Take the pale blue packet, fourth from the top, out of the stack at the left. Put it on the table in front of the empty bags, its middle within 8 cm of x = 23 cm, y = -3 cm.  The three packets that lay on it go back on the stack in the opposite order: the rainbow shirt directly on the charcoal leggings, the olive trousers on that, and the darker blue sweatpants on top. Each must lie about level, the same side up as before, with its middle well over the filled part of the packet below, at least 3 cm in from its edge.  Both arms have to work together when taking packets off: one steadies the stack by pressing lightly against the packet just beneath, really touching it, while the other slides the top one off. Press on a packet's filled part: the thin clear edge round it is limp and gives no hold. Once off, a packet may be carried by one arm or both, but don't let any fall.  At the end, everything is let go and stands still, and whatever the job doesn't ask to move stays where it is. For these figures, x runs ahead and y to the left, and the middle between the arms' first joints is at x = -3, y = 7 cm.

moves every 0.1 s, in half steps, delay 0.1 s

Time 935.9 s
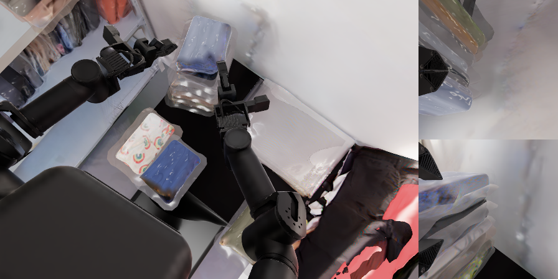C579 R513707357484541590507591460082e536634227 L473704378559557557542418539000e385638277

R494500500 L500498503
R494500500
R494500500
R494500500
R494498500
R496498502
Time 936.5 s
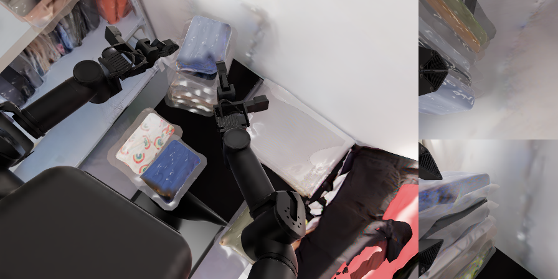C579 R512707357484541590507591460082e536634227 L474704378559557557542418539000e385639276

hold
hold
hold
hold
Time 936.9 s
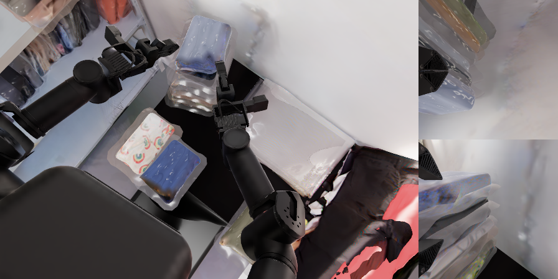C579 R511707357484541590507591460082e536634227 L474704378559557557542418539000e386639276

L506500500
L513500498500502500500
L524502492
L532504486497506500500
L537504480
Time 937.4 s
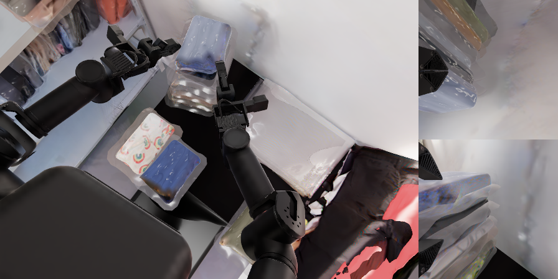C579 R512707357484541590507591460082e536634227 L477703377560557556542418539000e387640277

L536502481
L537504477
L537504477
R501494499 L522512485
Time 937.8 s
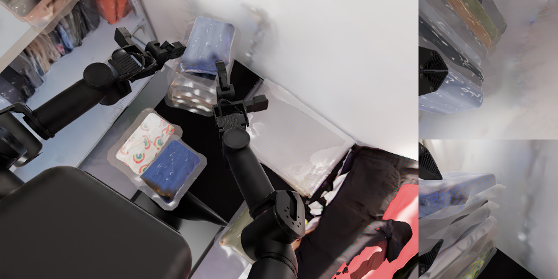C579 R512707357484541590507591460082e536634227 L483703375560558556543418539000e390641276

R504490498 L508520491
R506464497500498500485 L497528497
R510444495499500499485 L494530497
R513422498501502499471 L496522499
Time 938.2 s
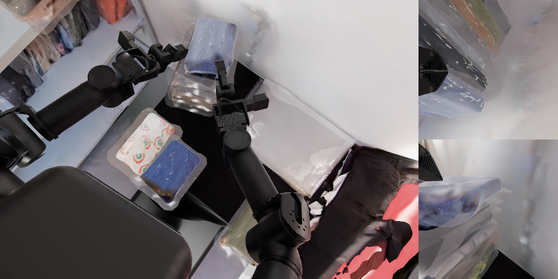C579 R511702356483541589507591459076e539634225 L484706374561557555542418539000e391642276

R506410500503500500478 L499516499
R503422500503500500469 L503510497e508506494
R506436500501500499478 L501506496e507506493
R506466497500500500478 L498506496
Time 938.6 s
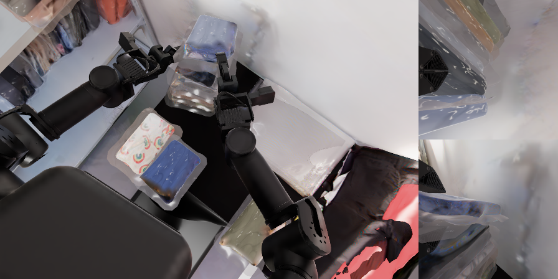C579 R512687356483541590507591460046e547632221 L484708374561557555543418538000e392642276

R508484500500500500484 L497506497
R508498500500502500486 L498506496
R506500500500502500486 L498506496
R506500500500500500486 L498506496
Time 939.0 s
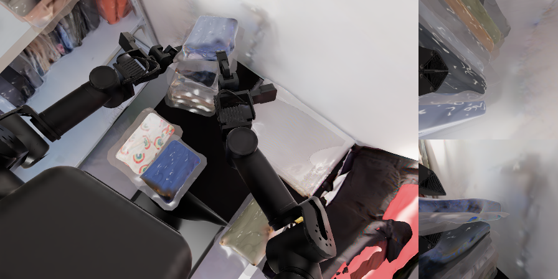C579 R512684356483541590507591460040e549631221 L484708374561557555542418539000e393643276

R504500498 L498506496
R506500500 L498504496
R506500500 L500504497
L500504497
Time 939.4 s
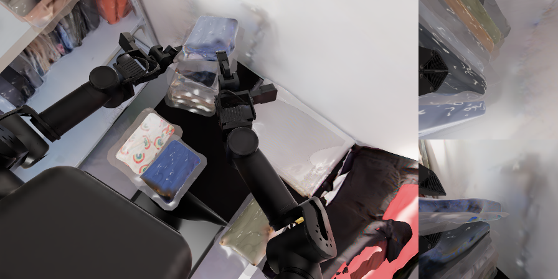C579 R512684356483541590507591460040e549631221 L484708374561557555542418539000e393643276

L500504497
L499504499
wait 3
R501500490
R503500479
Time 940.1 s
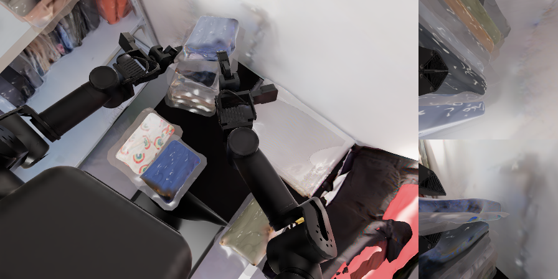C579 R513684356483541590507591460040e549631220 L484708374561557555542418539000e393643276

R505502453 L499504499
R505502432 L499504499
R506504413 L500504497
R506504403 L500504497
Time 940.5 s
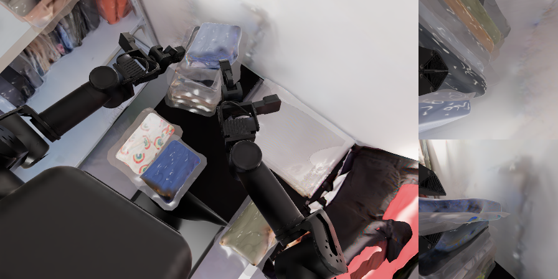C579 R515683346483541590508591460040e554632211 L484709374561557555542418538000e393643276

R507502393 L499506499
R509500389e525502398 L499506499
R507500388e519496396 L500504497
R509500389 L500504497
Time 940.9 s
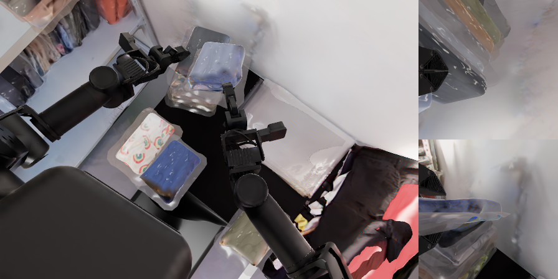C579 R517682326483541590508591460040e561631193 L484709374561557555542418538000e393643276

R510500388 L500504497
R510498388 L500506497
R507500388 L500506497
R507498388 L500506497
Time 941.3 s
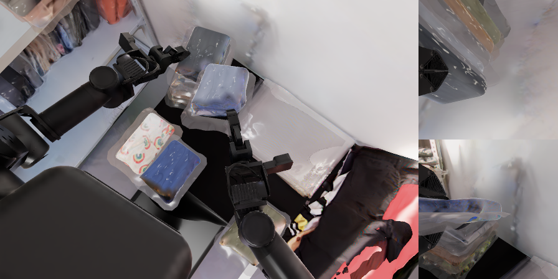C579 R520681304483540590508591460040e565626175 L484709374561557555542418538000e393643276

R506498395501504501490e501460415 L500504497
R506498401501508501490e493466421 L500504497
R501532404503516506490 L500498497
R499564405505520507490 L500490497
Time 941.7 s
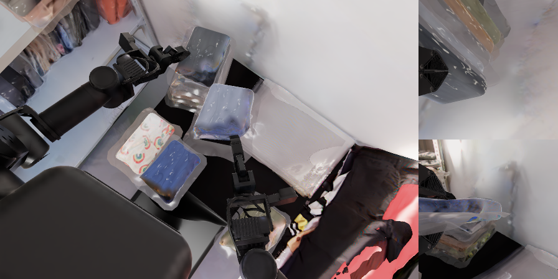C579 R523680285487537592506593463040e565619159 L484709374561557555542418538000e393643276

R492600398503522508490 L499476499
R492610398506524508490 L496462502
R492616398506524508490 L468458520
R494616400505524507490 L444460533506498497500
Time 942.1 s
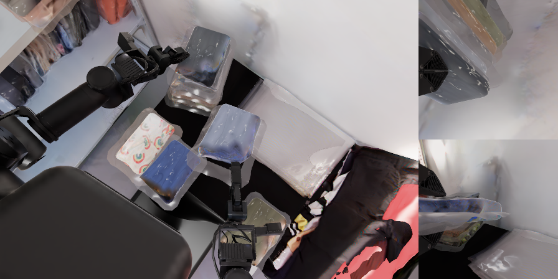C579 R524697266502530595496595470040e556624152 L483706372561559553543419540000e390642275

R495614401505526507490e412546475 L408476530506498500514
R495610404506526505490e404546481 L393488517506500500506
R496606415505522507490 L395504476506502500508
R495600428503516506490 L408516438e443476435
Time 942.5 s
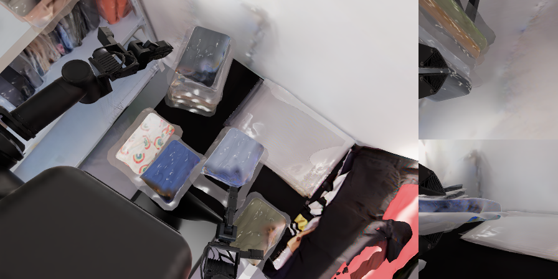C579 R525718248517525595487597477040e541633149 L466704375561557555542418538006e380636273

R498582460501510501490 L426526400501504499512e449480413
R498576479 L432528390503502497510
R497560497500500500505 L435532382501504499516
R500554503e459528536 L436530380501504499511
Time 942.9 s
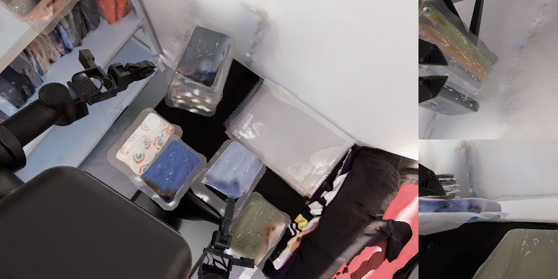C579 R524734240523524594484596479040e530640154 L451710355563556554542417536016e370631258

R499540507496500499514e470518524 L435528382501504499516
R500528506491502498512 L435528382500504497511
R498526509481498497526 L433528383503504497516e486466423
R495528514473496497520 L433530383503502497512e495470425
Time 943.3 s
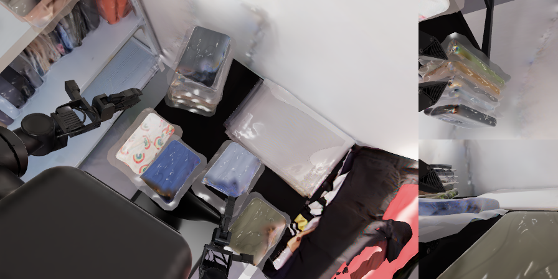C579 R525742241523529593485596474052e526643158 L438716331566554552542416533033e363623244

R493524510467498500524 L431532386501500499516
R492526500462498501515 L435532387501502499512
R486518479466498502510 L436532386501504499516
R483508463472498507500 L438532384501504499511
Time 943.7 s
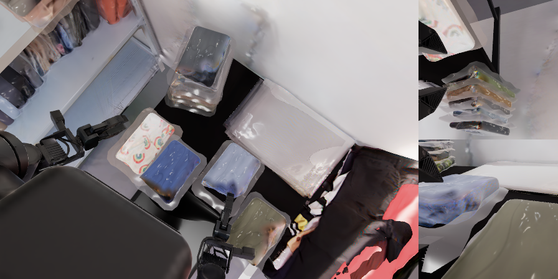C579 R525748242522551583487586451077e530641156 L425723307568552551542415531051e362617232

R481508453475498507500 L439534388501502499516e514492461
R482506457479498505500e509482473 L442536391501502499511e518504465
R486506471488500505500e499490480 L453544420503500497512
R493504481494502503500 L466554442501502499507
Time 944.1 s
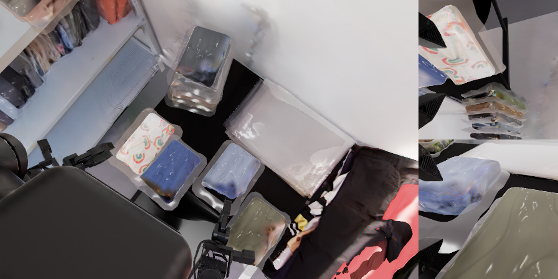C579 R522749235519564574485577438079e533637152 L412731283570551550542414530067e364617226

R495504490 L492566482503502497505
R495504493 L508574510
R497504494 L518566527
R497504494 L519552530
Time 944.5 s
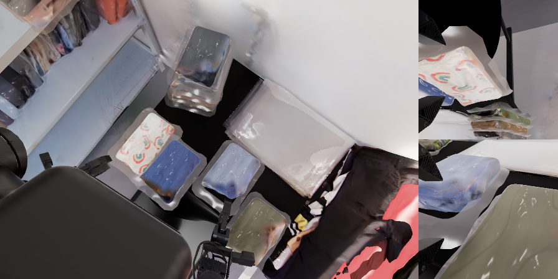C579 R522749234519565574484576437079e533637151 L408745275571552548542414530073e371626230

R497504494 L516528528
R497502494 L514510523
R497502494 L511498518
L508496515
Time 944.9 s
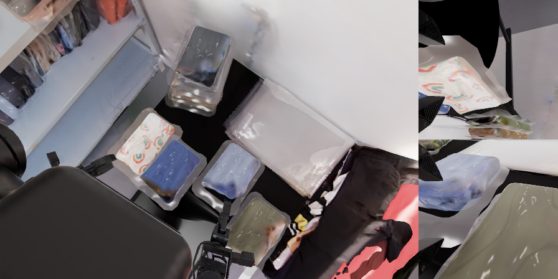C579 R522749234519565573484576437079e533637151 L409751277571551549541414530073e376633235

L508494515
L508494515
L508494515
L508494512
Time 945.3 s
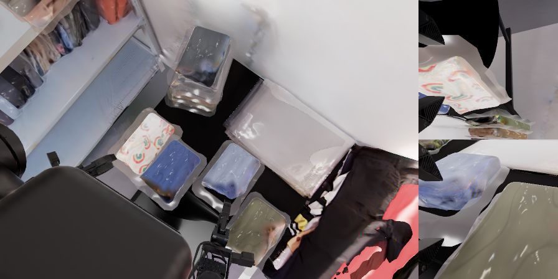C579 R521749234519565573483576437079e533637151 L409751278571551549541414530073e376633235

L503496508
L500498506
hold
hold
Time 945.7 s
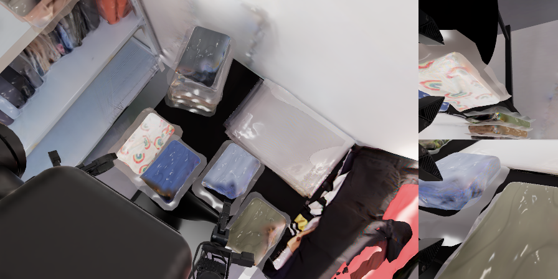C579 R521749234519565573483576437079e533636150 L410750279571550549541413529073e376634236

hold
R499482499 L506504505
R497464494 L512508508
R495430485 L528518517
R496406472 L539528522500498500500
R513422441504502501500 L552532529
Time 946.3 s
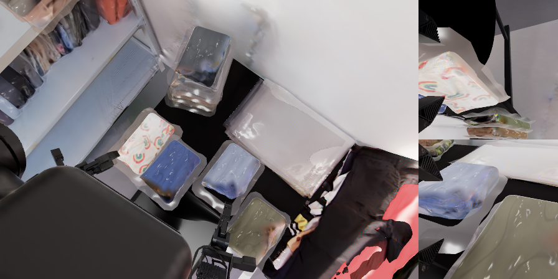C579 R522740231520565573484576437079e537632146 L413753282571550550541413528073e378636237

R527450417507502501500 L554532530
R547480389506504497508e514438448 L544516523501498496494
R555494380508504497508e506444454 L533500517501498493494
R561506367506506497510 L513474504502498486478
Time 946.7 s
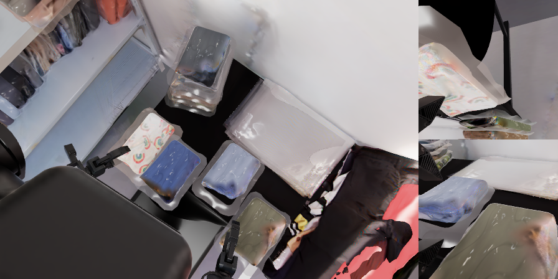C579 R528730215522560577483580442083e542620136 L421757287571549551540413528071e384640242

R567504366506504497506 L501452496503498479480
R560506379507504495507 L488442492505498477467
R559514387507504495505 L487438494507498477476
R541534421 L488440495505498483469
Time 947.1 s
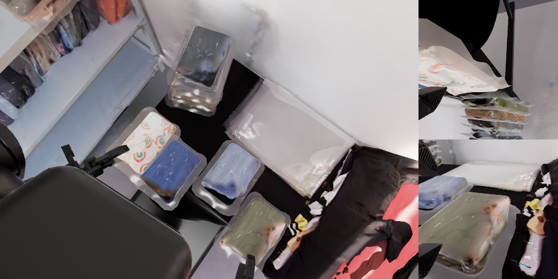C579 R541730190526554580483584448092e543614132 L422747287577535554526407525042e382639241

R531554447501502499500e461538508 L491442495502498486479
R519568485e449560521 L493450493501500493481
R516578501 L492464490500500497487
R512562514 L496476496500500497487
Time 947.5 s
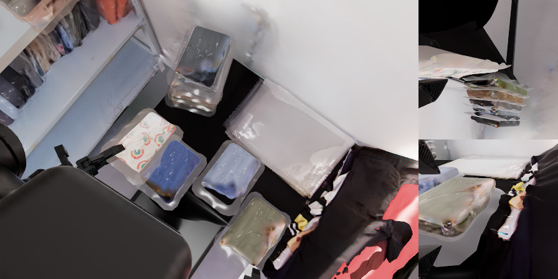C579 R546742179526554580483584449094e537621134 L421737287579528555518404523024e377635237

R508544515 L497490497500500500487
R503522508 L500494500
R500506508 L501496501
R497500506
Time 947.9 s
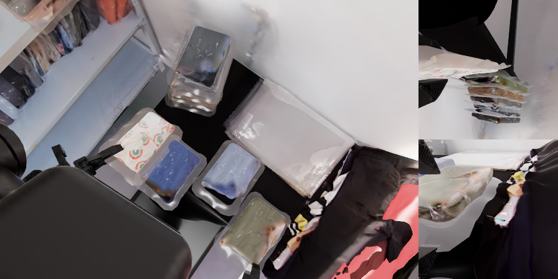C579 R547749181527553580483585449094e532629140 L420735287579528555518404523024e375632235

R497500506
R499500504
R499500504
R499500504
R499500504
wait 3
L501484501
L503470503
L512436511499498499490
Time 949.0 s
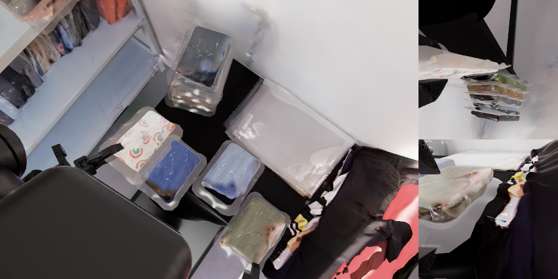C579 R547749181527553580483585450094e532629140 L421732288579527555517404523024e373630234

L520410523
L533388535500496500490
L540386542501494501490
L548384549503492500490
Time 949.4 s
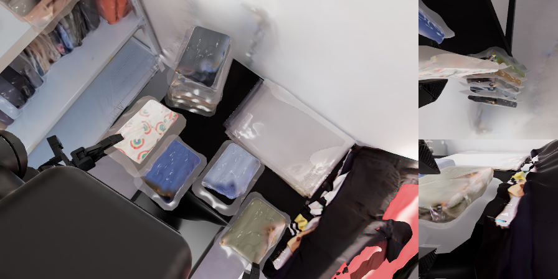C579 R547749181527553580483585450094e532629140 L427715295577528558516404524024e366619225

L548388551500494500490
L554398557500494500490
L558410564503492500490
L570434574503490497490
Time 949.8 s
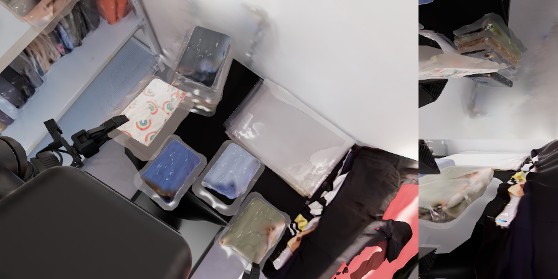C579 R547749181527553580483585450094e532629140 L438694307574528562516404525024e364611219

L578452584503488497490e518540516
L591468596503488497490e527566535
L604480597503490497490
L606484604504488496490
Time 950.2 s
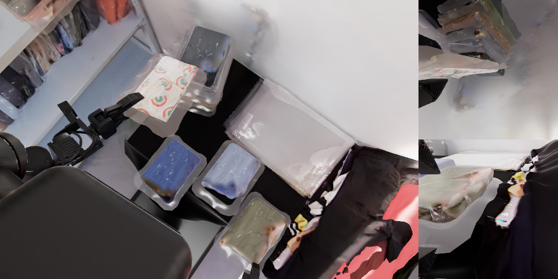C579 R547749181527553580483585450094e532629140 L452687324567529568514405526024e369619221

L605484608505488494490
L603490609504488496490e570588577
L603490609504486496490e574580588
L598496591504490498490
